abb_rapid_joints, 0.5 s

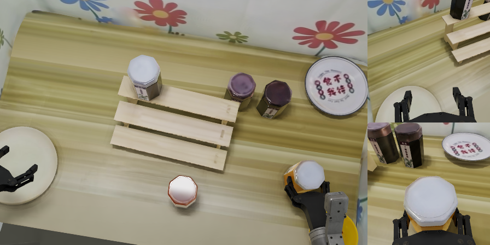R joints -43 11 4 -112 6 4 11, 336 -229 66, 88 21 -42, 23 -97 0, 70. L joints 46 19 -60 -120 -15 28 -68, 257 439 202, 76 -30 -58, -38 -93 -1, 72. Camera 169 56 1042, 26 4 -96, 16 -99 0
T_ROB_R: MoveAbsJ [-42.9,11.0,3.7,-111.5,6.2,4.5,11.4], vmax, fine, tool0;
T_ROB_R: g_MoveTo 70.0;
T_ROB_L: MoveAbsJ [45.7,19.1,-59.9,-120.1,-15.1,28.4,-67.6], vmax, fine, tool0;
T_ROB_L: g_MoveTo 72.4;

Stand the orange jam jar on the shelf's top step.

T_ROB_R: MoveAbsJ [-44.0,11.0,3.5,-118.9,6.0,10.8,10.7], vmax, fine, tool0;
T_ROB_R: g_MoveTo 56.7;
T_ROB_L: MoveAbsJ [46.1,17.7,-55.0,-123.7,-14.6,30.4,-61.4], vmax, fine, tool0;
T_ROB_L: g_MoveTo 18.4;
